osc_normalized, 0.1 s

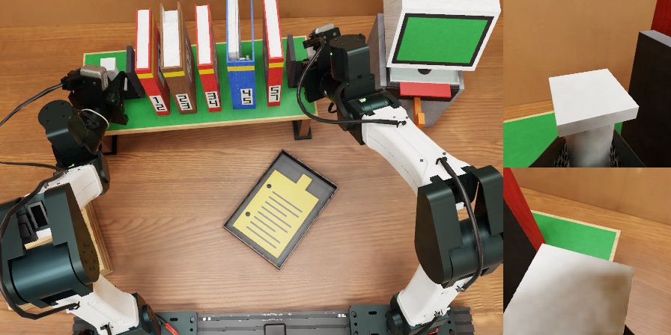R 504 -98 173, 76 28 -58, 35 -94 1, 24. L 485 301 185, 96 -24 -17, -25 -97 0, 24. Camera 16 22 931, 34 1 -94, -3 -100 -2

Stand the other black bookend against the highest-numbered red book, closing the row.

[0.005, 0.033, 0.002, 0.010, -0.015, 0.003, 1.00, 0.001, -0.023, -0.006, -0.013, -0.005, 0.004, 1.00]
